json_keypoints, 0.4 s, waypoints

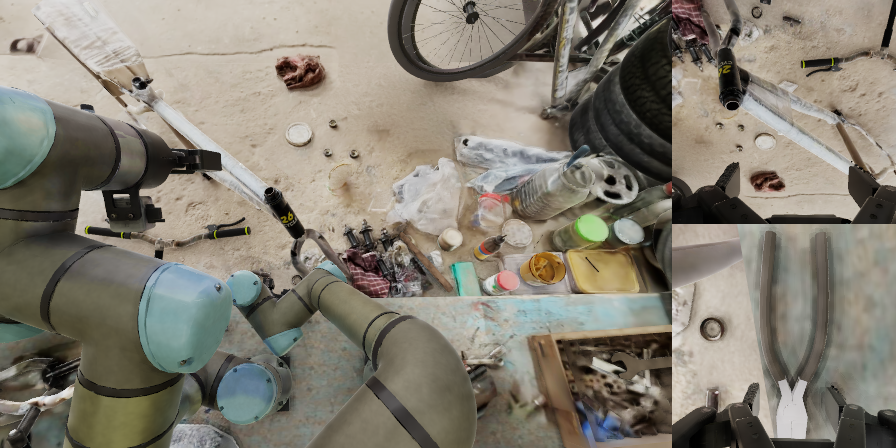R 209 175 161, 0 0 -100, -98 19 0, 58. L 370 225 692, 49 -3 -87, 1 100 -3, 88. Camera 77 1 1135, 38 -4 -93, -4 -100 3
{"right": {"points": [208.6, 175.1, 281.0, 246.7, 167.8, 161.0, 170.3, 182.6, 161.1]}, "left": {"points": [310.6, 228.4, 796.3, 370.1, 278.7, 690.4, 369.0, 171.2, 693.4]}}

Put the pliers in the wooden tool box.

{"right": {"points": [208.8, 175.3, 280.1, 227.0, 171.4, 160.0, 189.8, 178.8, 160.1]}, "left": {"points": [310.8, 228.4, 797.4, 370.3, 278.7, 691.5, 369.2, 171.1, 694.4]}}
